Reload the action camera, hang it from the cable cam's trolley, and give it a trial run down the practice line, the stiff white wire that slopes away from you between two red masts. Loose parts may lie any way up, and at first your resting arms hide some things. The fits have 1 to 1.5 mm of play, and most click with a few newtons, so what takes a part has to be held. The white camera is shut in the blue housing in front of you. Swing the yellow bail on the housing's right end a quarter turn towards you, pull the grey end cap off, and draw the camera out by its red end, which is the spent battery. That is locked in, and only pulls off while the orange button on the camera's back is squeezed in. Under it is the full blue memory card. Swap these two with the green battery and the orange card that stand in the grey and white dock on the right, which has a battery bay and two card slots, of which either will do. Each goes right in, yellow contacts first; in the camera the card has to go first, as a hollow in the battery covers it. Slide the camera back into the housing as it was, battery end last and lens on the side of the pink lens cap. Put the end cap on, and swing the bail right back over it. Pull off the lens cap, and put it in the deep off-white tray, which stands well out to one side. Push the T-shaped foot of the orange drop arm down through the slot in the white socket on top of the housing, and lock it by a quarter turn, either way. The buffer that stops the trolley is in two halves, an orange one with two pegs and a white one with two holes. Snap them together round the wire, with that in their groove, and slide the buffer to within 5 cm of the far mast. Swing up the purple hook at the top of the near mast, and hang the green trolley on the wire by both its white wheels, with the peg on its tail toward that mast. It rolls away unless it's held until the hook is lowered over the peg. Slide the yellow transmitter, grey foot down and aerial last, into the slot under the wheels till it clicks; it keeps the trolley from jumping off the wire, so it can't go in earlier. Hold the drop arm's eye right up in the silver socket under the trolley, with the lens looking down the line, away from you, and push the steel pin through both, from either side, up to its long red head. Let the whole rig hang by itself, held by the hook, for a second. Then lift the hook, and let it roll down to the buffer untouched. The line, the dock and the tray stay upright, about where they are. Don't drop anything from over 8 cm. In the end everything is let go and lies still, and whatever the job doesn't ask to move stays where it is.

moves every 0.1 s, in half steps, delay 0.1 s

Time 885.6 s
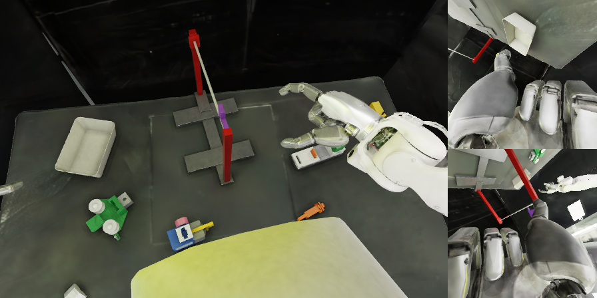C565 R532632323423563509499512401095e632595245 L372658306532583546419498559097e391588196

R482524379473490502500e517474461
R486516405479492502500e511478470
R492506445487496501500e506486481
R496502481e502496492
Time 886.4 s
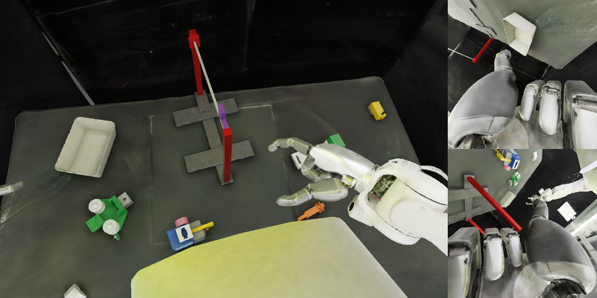C565 R528637298422562491506493400095e635590237 L372658306532583546419498559097e391588196

R500508502498498500500e499504506
R491532504488494499500e491520521
R478560505477490503500e483540541
R465584500468484505500e471558557
R451600491460478505500e457572564
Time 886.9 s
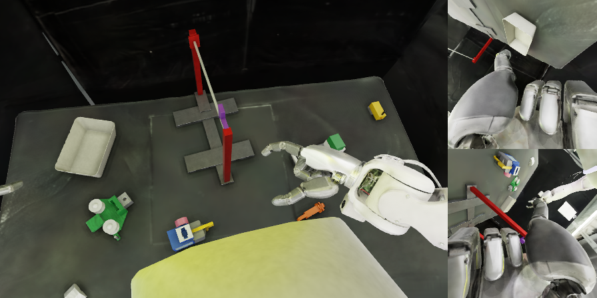C565 R525646300422559479512481402095e632596243 L372658306532583546419498559097e391588196

R439606480453476508500e444580568
R431602468453474510500e433582563
R427590459455474510500e426578555
R426576455457476511500e425570545
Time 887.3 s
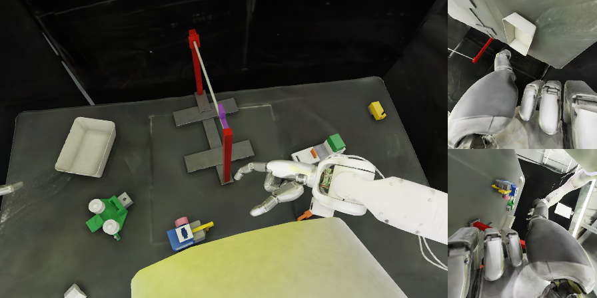C565 R513668295426543448529452418095e621611256 L372658306532583546419498559097e391588196

R434558457463480510500e429560534
R449538462474484509500e444544520
R469520475485490505500e467524511
R488508491493496503500e487508505
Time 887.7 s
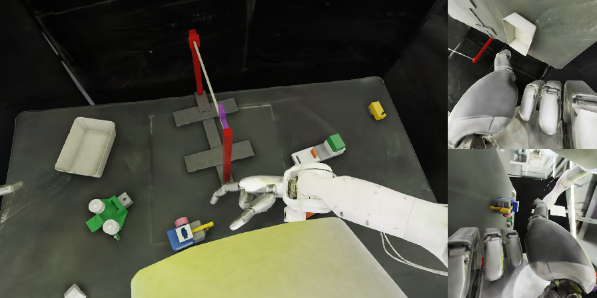C565 R501679287432524431543436436095e608622262 L372658306532583546419498559097e391588196

hold
hold
hold
hold
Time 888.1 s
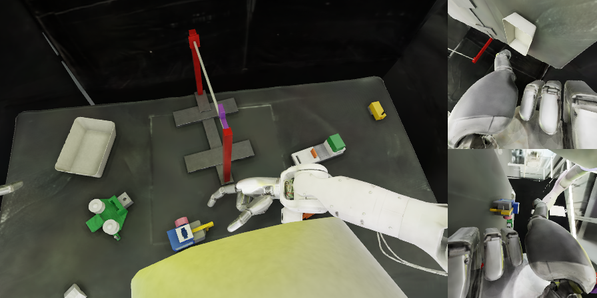C565 R500680286432522430544436437095e607623263 L372658306532583546419498559097e391588196

L519516498498504500500e500502502
L568554490495514503500e501510506
L634592478497526505500e502520511
L694616455498538502500e501528513
L735612429501544494500e503532515
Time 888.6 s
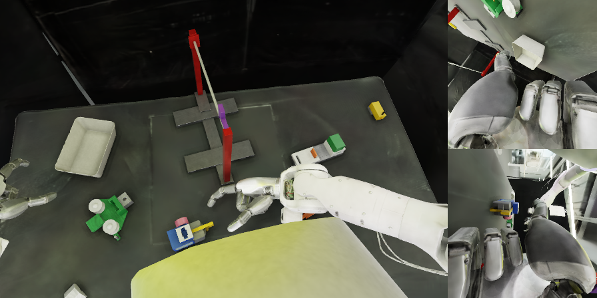C565 R500680286432522430544436437095e607623263 L392672303535585540428497570097e391591197

L756588407505546487500e505534515
L751550392509542479500e505534513
L721514391512534474500e506530511
L668492408509524475500e505524507
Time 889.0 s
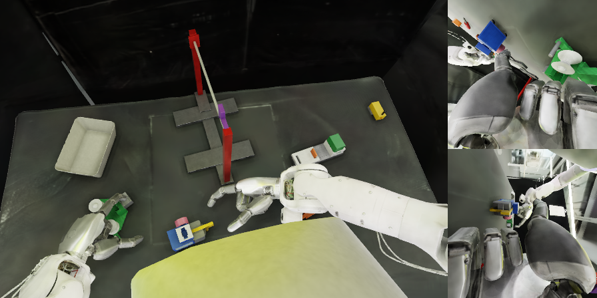C565 R500680286432522430544436437095e607623263 L444687283555578530454499589097e392598200

L601486442505514485500e503514505
L538494478501504494500e502506502
L507498497
hold
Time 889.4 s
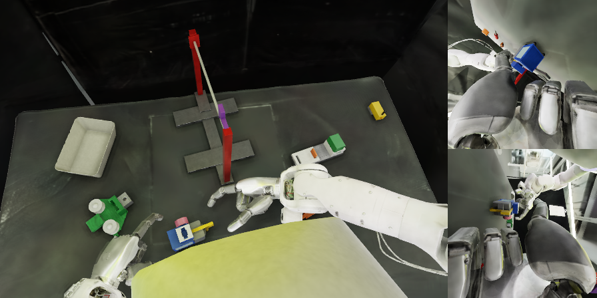C565 R500680286432522430544436437095e607623263 L462686272565571527462500592097e392601201

hold
hold
R498500498500500500467 L502504502500500500469
R498500498500500500467 L505508503500500500469
R498500498500500500488 L507510504500500500489
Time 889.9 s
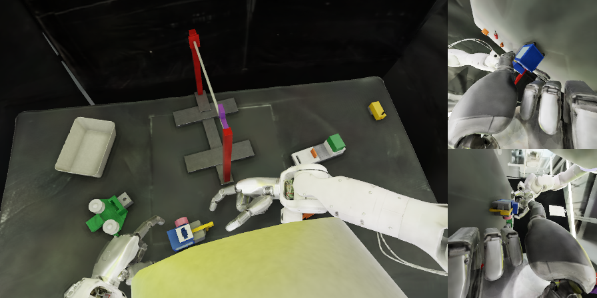C565 R500680286432522430544436437068e607623263 L462686273565571527461500592071e392601201

R498502498 L509510504
L509510504
R498502498 L508510502
R495502495 L506508501
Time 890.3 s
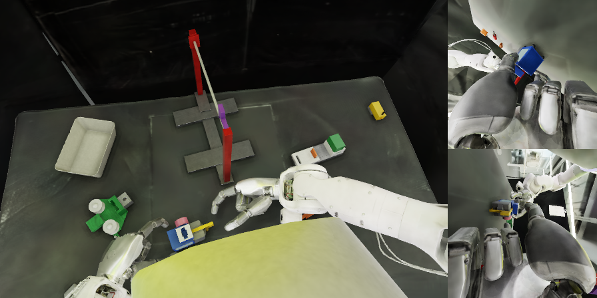C565 R500680286432522430544436437060e607623263 L464688273565571527461500592064e393604203

R493502492 L505508503
R493504492 L505506503
R495504495 L506506501
R495502495 L504506501
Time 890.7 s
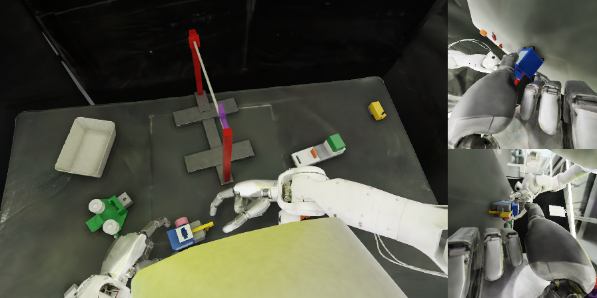C565 R499680285432522430544436437060e606624263 L465690274565571527461500592064e394605204

R495502493 L504504501
R497502495 L504502501
R497504495 L502502500500502500489e502508490
R495504495 L502502500500502500489e503508488
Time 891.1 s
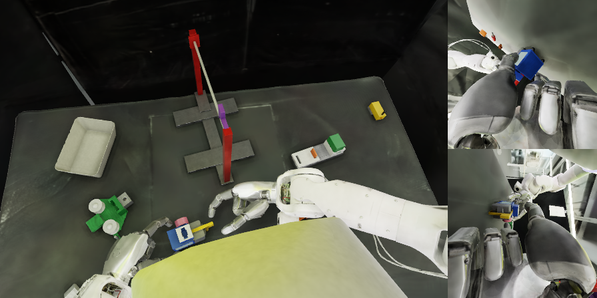C565 R498681284432522430544436437060e606624263 L466690274565571527462500592062e394606204

R495502495 L503504497500500500495
R495502495
R495504495 L502502500
R495504493 L502504500
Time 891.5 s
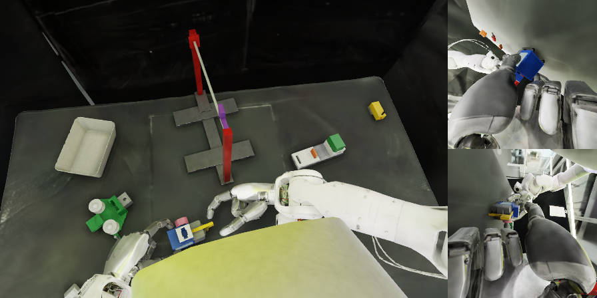C565 R497681283432522430544436437060e606625263 L466691274565571527462500592054e394607203

R495502493
R495502495
R498502498
L500502500500500500460
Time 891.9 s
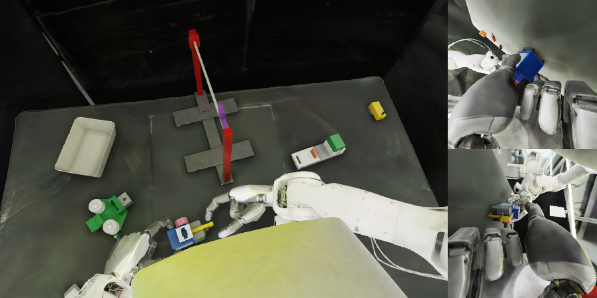C565 R496681282432522430544436437060e605625263 L467691274565571527462500592054e394608203

L500502500500500500460
L500500500500500500462
L500500500500500500462
L500500500500500500462
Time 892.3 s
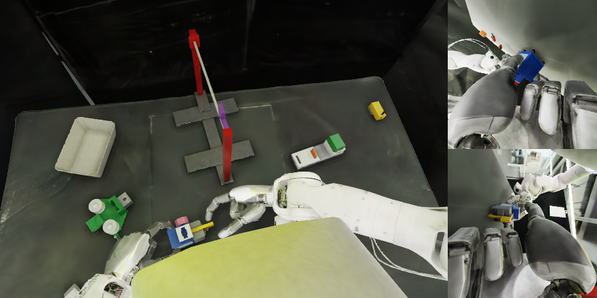C565 R496681282432522430544436437060e605625263 L467691274565571527462500592042e394608203

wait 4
R501500494
R505500489
R508500481
R511500478
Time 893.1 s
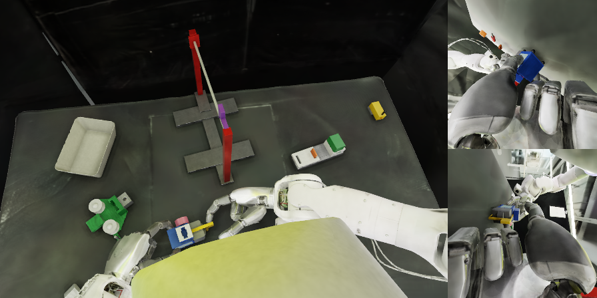C565 R497681280432522430544436437060e606625262 L467691274565571527462500592042e394608203

R510502474
R510502474
R506500473
R504500474
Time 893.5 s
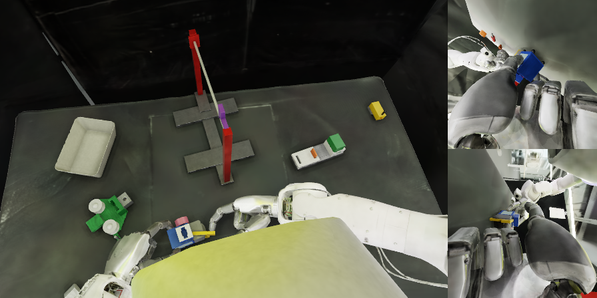C565 R499682275432522430544436437060e609624260 L467691274565571527462500592042e394608203

R502500474
R500500471
R496500472
R493500474
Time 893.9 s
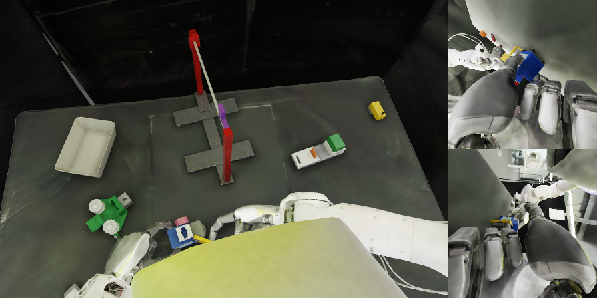C565 R499682269432522430544436437060e611624258 L467691274565571527462500592042e394608203

R491500474
R491500476
R495500485
R493500486
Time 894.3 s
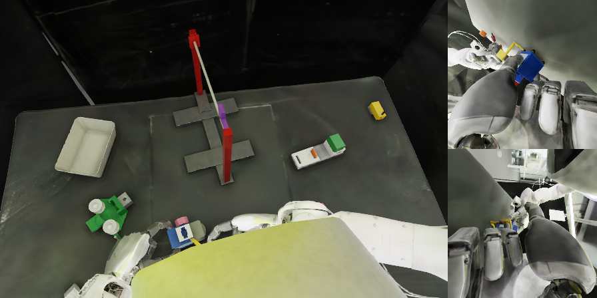C565 R497682264432522430544436437060e611625257 L467691274565571527462500592042e394608203

R491500486
R489500485
R488500487
R490500488
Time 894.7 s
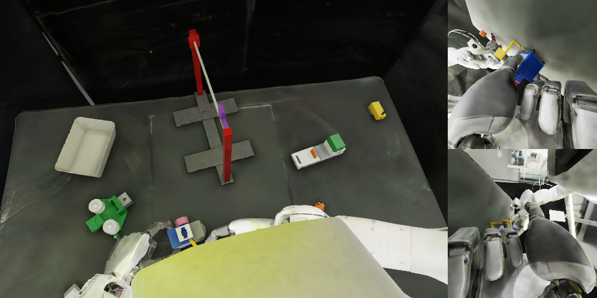C565 R495682262432522430544436437060e611626256 L467691274565571527462500592042e394608203

R492500490
R492500490
R493500492
R493500492
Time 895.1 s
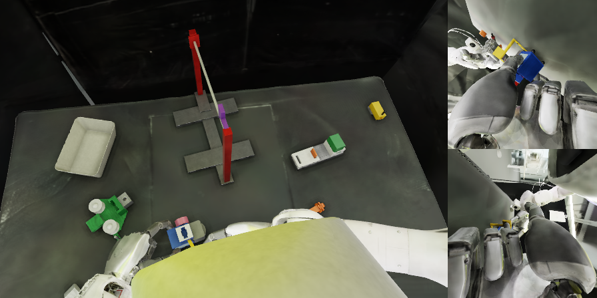C565 R494682260432522430544436437060e610626256 L467691274565571527462500592042e394608203

R493500494
R493500494
R493500494
R495500495
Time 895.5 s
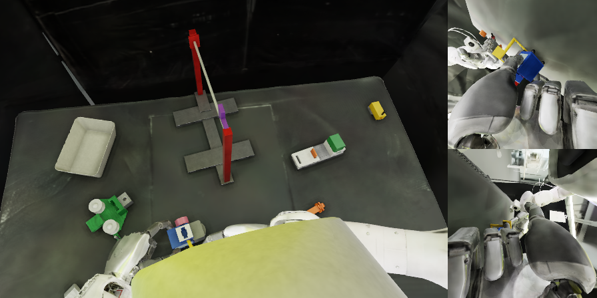C565 R492682259432522430544436437060e610627256 L467691274565571527462500592042e394608203

R495500495
R495500497
R495498497
R495498497
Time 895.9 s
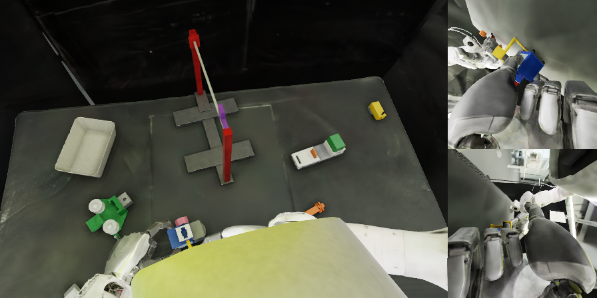C565 R491682258432522430544436437060e609628256 L467691274565571527462500592042e394608203

R494500499
hold
hold
hold
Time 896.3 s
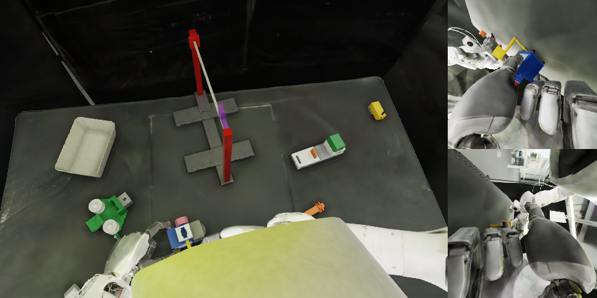C565 R491682258432522430544436437060e609628257 L466691275565571527462500592042e394608203

R502500500
R504500501
R506500501
R506498501
R504498501
hold
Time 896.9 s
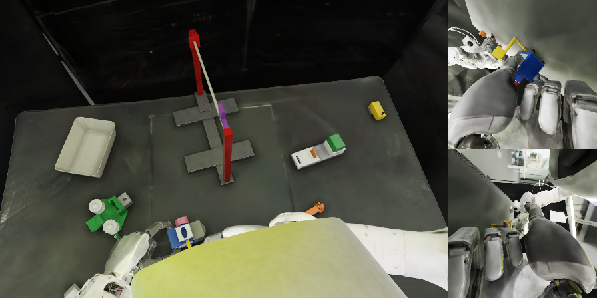C565 R492682258432522430544436437060e609627256 L466691275565571527462500592042e394608203

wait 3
R508498508
R517496516
R515496516
R523480524
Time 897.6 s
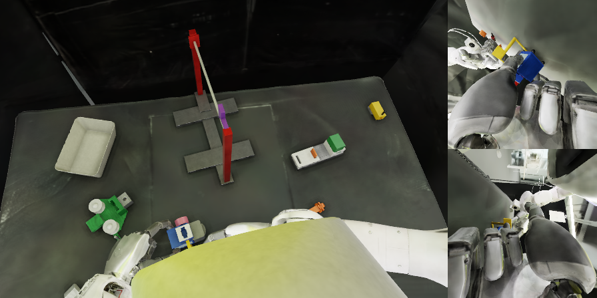C565 R494681260432522430544436437061e611626256 L466691275565571527462500592042e394608203

R535466534
R542452542
R543440544
R543436544
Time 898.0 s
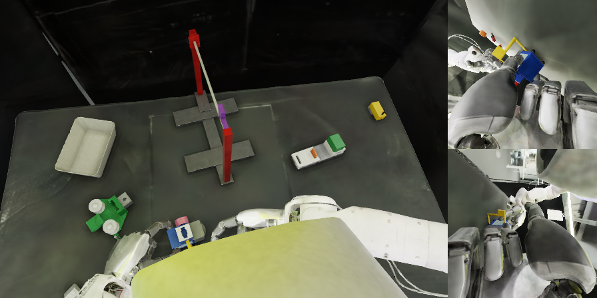C565 R501673267432522430544436438061e616620256 L466691275565571527462500592042e394608203

R543436544
R525464526
R507492508
hold
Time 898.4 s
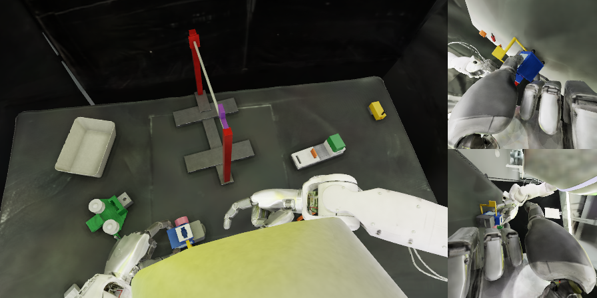C565 R508663274432522430544436437061e621613255 L466691275565571527462500592042e394608203

hold
R498508502505502497500e498502502
R490528506514502493500e492506507
R482552515525504489500e482512515
R474566523536506487500e475518519
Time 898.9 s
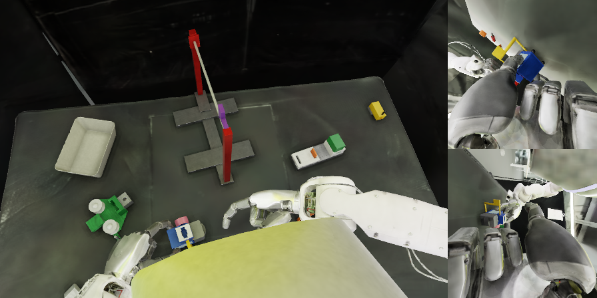C565 R507667275432530433541439432061e620614256 L466691275565571527462500592042e394608203

R467570528543506489500e469522522
R463566529549504490500e464522525
R459556526552502495500e461520526
R456540521553500499500e462518524
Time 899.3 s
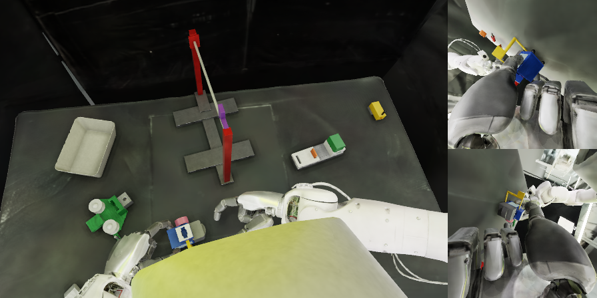C565 R500682281433555450534463414061e613618261 L466691275565571527462500592042e394608203

R456524515550498505500e464516523
R461512508543496508500e467514517
R469504503533496507500e475510513
R480500500520496504500e484506509
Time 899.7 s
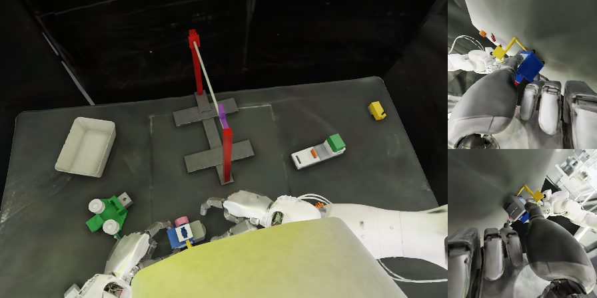C565 R492687284432567470536495407061e606621265 L466691275565571527462500592042e394608203

R492498500506498501500e495502503
hold
hold
hold
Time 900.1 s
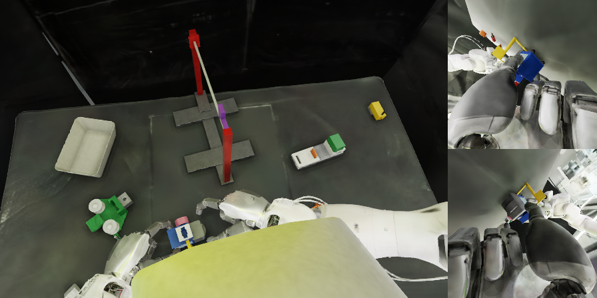C565 R490687284432568473537501407061e604622266 L466691275565571527462500592042e394608203

hold
R495508497
R489514495
R485516493
R483516492502500502500
R483516492
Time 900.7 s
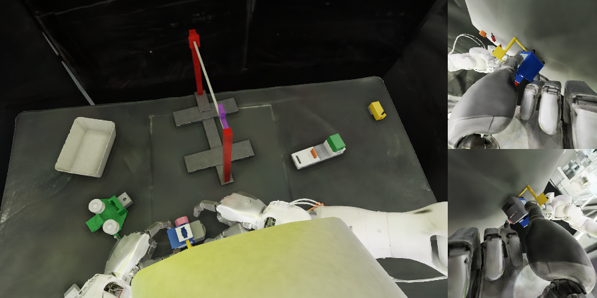C565 R487689283431568473537501407061e602624266 L467691275565571527462500592042e394608203

R483514492
R487510495500500500490
R490508498500500500490
R496504499500500500460
